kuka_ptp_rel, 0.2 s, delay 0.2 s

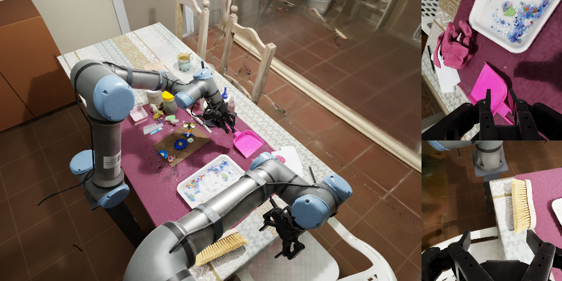R joints -84 -95 -100 -106 99 -167, 379 -353 207, -52 10 -85, 18 98 1, 87. L joints -79 -110 -106 -49 59 153, 623 155 115, 18 -49 -85, -54 67 -50, 29. Camera 79 -459 1082, 35 50 -79, 82 -58 0

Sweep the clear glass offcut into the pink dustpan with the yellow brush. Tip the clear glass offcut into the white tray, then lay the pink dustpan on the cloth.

R: GRIP(87.1)
L: PTP_REL {A1 -0.01, A2 0.05, A3 -0.02, A4 -0.02, A5 0.00, A6 -0.01}
